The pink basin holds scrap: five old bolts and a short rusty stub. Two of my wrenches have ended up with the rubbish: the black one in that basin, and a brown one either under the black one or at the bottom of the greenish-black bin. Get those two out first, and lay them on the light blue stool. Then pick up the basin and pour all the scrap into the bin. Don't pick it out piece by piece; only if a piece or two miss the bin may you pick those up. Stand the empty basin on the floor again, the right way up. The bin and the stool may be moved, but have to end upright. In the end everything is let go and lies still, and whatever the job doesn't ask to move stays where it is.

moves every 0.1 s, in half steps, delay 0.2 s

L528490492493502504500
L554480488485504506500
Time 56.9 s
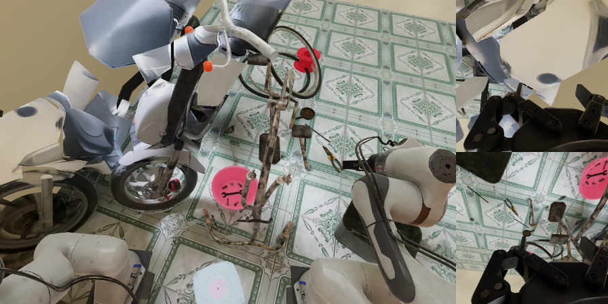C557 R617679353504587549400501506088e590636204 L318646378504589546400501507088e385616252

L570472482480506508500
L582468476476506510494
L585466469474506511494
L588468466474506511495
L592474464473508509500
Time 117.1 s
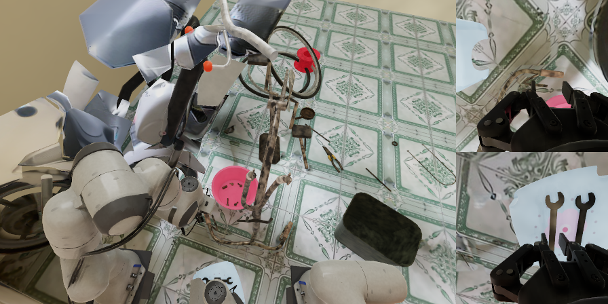C557 R498802259501600500497500600026e576683187 L471787344500600500460500592048e440622307

R488526506e480510506
R489524506
R490524503
R489524501
R489520501
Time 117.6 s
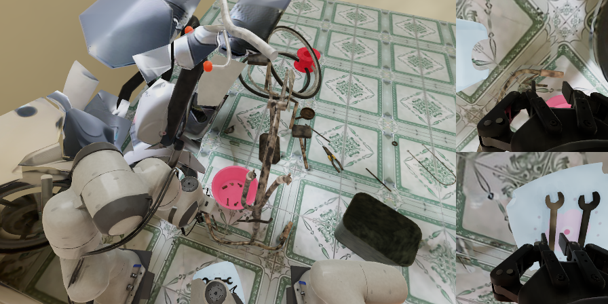C557 R498806260501600500497500600026e574684187 L471787344500600500460500592048e440622307

R489518501
R490514503e488504504
R490512503e488504504
R490510503
R491508500499498503522
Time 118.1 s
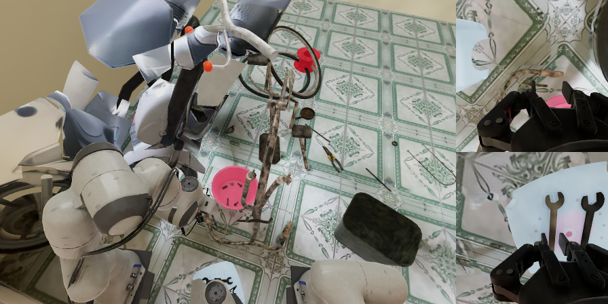C557 R498808259501600500497500600026e573684188 L471787344500600500460500592048e440622307

R493506499499498503522
R493506499498500501522
R495506498498500501515
R496504500500500500505
R497504499
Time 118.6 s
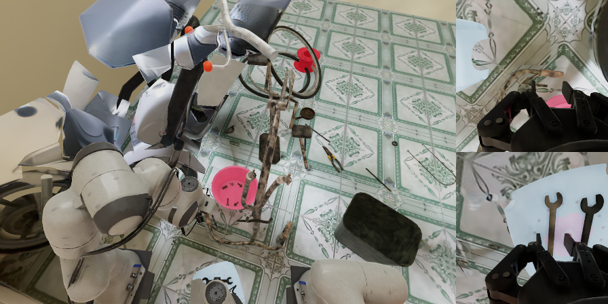C557 R497809260500600500497500600046e572684188 L471787344500600500460500592048e440622307

hold
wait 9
R501472502
R501446502
R505400502
R515362499499498498500
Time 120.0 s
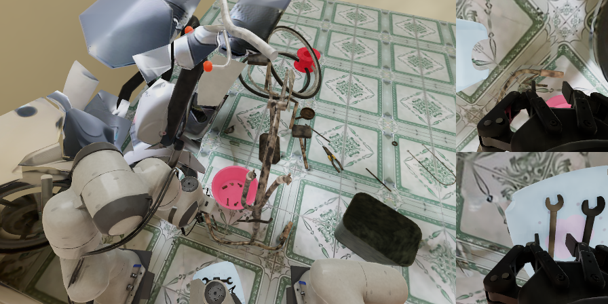C557 R496809260500600500497500600049e572684188 L471787344500600500460500592048e440622307

R533336490497496495500
R549326486496496493500
R562328486495494491500
R570334486495494491500e600382518
R576340490495492491500e604394523
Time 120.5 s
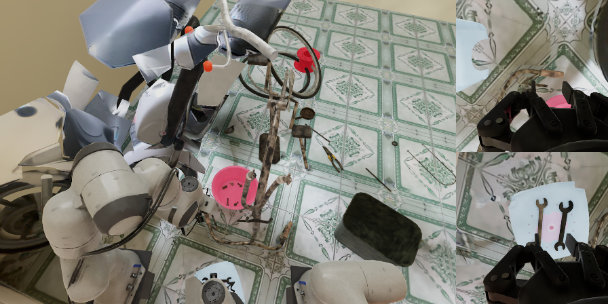C557 R495784262498600505491495599049e580673187 L471787344500600500460500592048e440622307

R578344494495492491500
R581346496497490490500
R581348501497490490500
R583352504497490490500
R583354509500488491500
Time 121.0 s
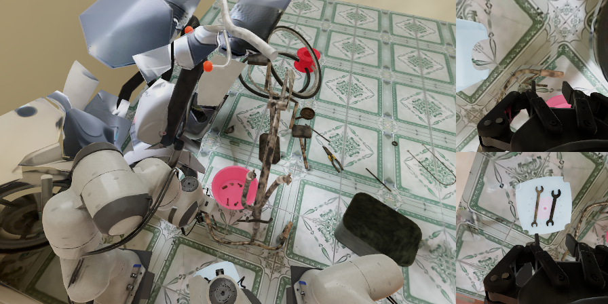C557 R503753262500600506482494598049e597658190 L471787344500600500460500592048e440622307

R587356516501488493500
R590356521502484495500
R595358527503482496500
R600360532504482498500
R607366537504480498500
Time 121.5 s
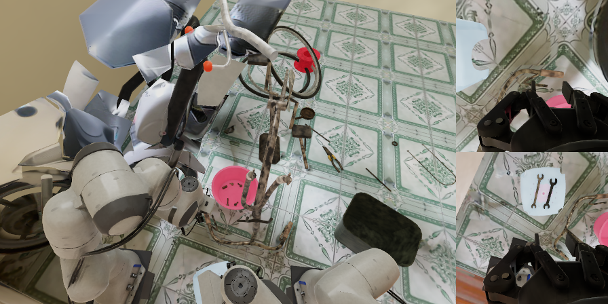C557 R514726265502600506473495596049e613653194 L471787344500600500460500592048e440622307

R613370540504480498500
R617380543502480499500
R617386543503478501500
R613398545501478502500
R611408544501480502500
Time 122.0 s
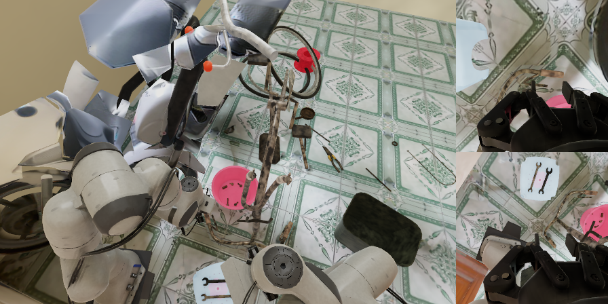C557 R530701273500600508461493592049e623656196 L471787344500600500460500592048e440622307

R615416548498478501500
R619422551498478501500
R614436551496478502500
R606448549496480502500
R600458545496482500500
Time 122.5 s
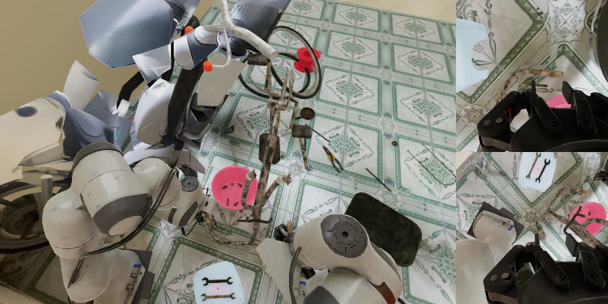C557 R550682285494599509448489585048e629657198 L471787344500600500460500592048e440622307

R597470544496482500500
R598476546496482502500
R599482548496482502500
R599492548497482504500
R599500548496482505500
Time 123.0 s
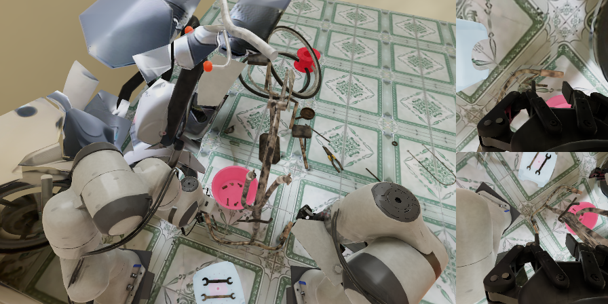C557 R563675295489599509440486579048e633656201 L471787344500600500460500592048e440622307

R599506548496482505500
R598518550498482505500
R596526551499482507500
R592532551502484508500
R588544552503484510500e502514495
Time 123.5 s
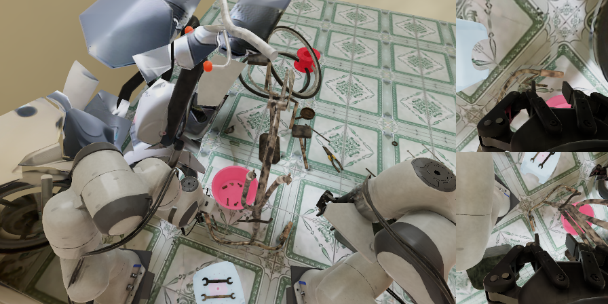C557 R578675305483598507432483571048e637656203 L471787344500600500460500592048e440622307

R583554552503484510500e499514494
R579562549503486510500
R575570549502486508500
R570576547502486508500
R567578546499484507500
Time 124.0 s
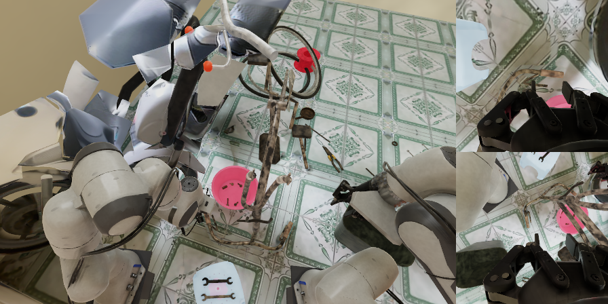C557 R593680315475596507427476564048e640657204 L471787344500600500460500592048e440622307

R559584548499484507500e509488513
R553586549499484507500e509478518
R549590551498486505500
R544594549499486503500
R537598550499486503500
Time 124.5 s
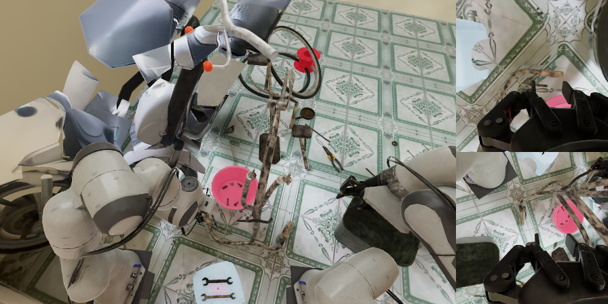C557 R603691326466594508424468557048e643658206 L471787344500600500460500592048e440622307

R530600550500484504500
R520600551500484504500
R511600553502484504500
R505600554502482504500
R500600552502482504500
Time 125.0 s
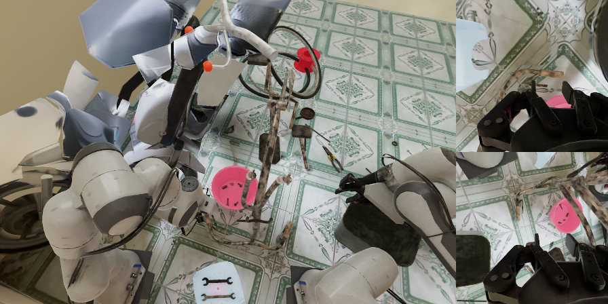C557 R609705336461592509422462551048e646654211 L471787344500600500460500592048e440622307

R496602549502482504500
R494602550501484502500
R492600549503484501500e537466584
R490600550503484501500
R492600549503484501500
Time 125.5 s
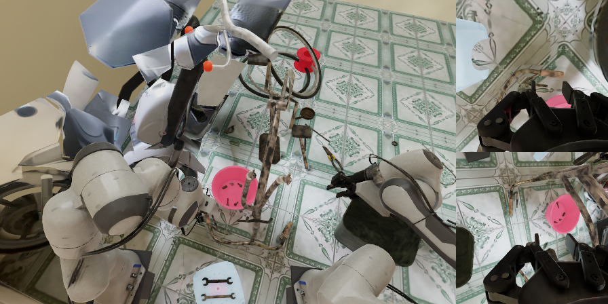C557 R608720347455589510421456543048e653650222 L471787344500600500460500592048e440622307

R490600550504484500500
R487600549504484500500
R485598549504484500500
R479598547504484500500
R479594542504486500500
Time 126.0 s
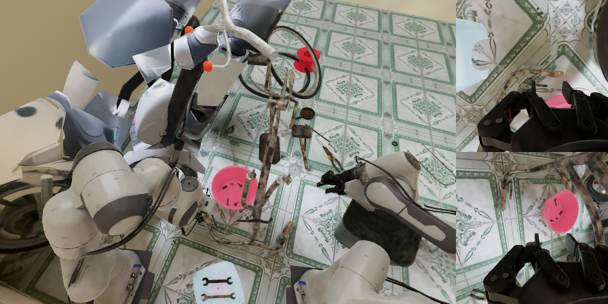C557 R605735358451586512421450535048e660647237 L471787344500600500460500592048e440622307

R479586538504486498500
R482574530502488499500
R490554516501490497500
R492546511501492497500
R493542508501492497500
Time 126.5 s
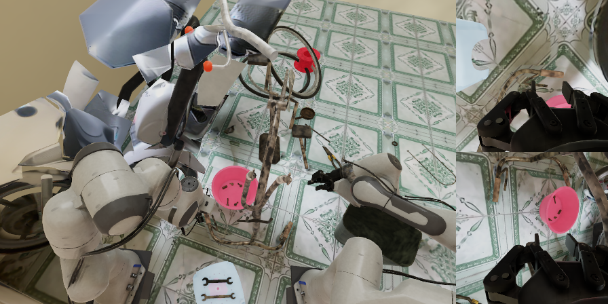C557 R601748366448584512420447529048e666649253 L471787344500600500460500592048e440622307

R491542505501492497500
R490542503501492497500
R488538504501492497500
R488536502501492497500
R490530498499492498500
